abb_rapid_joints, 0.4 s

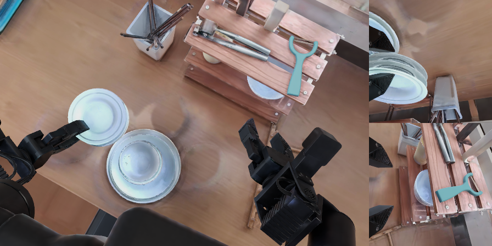R joints 0 -34 24 -137 -97 40 -65, 359 -53 333, 54 35 -77, 5 -92 -38, 63. L joints 61 15 28 -121 104 33 11, 175 317 187, 65 -26 -71, 66 -28 70, 35. Camera 164 22 1275, 14 8 -99, 49 -87 0
T_ROB_R: MoveAbsJ [0.2,-34.3,24.2,-136.7,-96.6,40.5,-65.4], vmax, fine, tool0;
T_ROB_R: g_MoveTo 63.0;
T_ROB_L: MoveAbsJ [61.1,14.6,28.0,-120.6,104.3,33.2,11.1], vmax, fine, tool0;
T_ROB_L: g_MoveTo 35.3;

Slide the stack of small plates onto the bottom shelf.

T_ROB_R: MoveAbsJ [13.1,-34.5,21.5,-138.9,-94.8,33.6,-58.9], vmax, fine, tool0;
T_ROB_R: g_MoveTo 63.5;
T_ROB_L: MoveAbsJ [60.8,14.4,17.2,-126.3,99.1,25.3,14.5], vmax, fine, tool0;
T_ROB_L: g_MoveTo 0.0;
